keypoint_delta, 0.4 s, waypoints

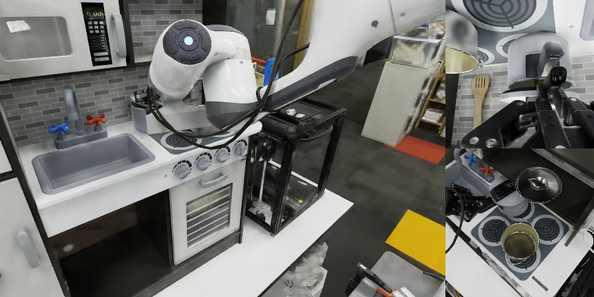R -158 262 689, -32 58 75, -92 -1 -38, 14. Camera 377, 2 49 87, 100 -4 0

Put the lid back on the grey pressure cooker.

R491499512486500495512500506
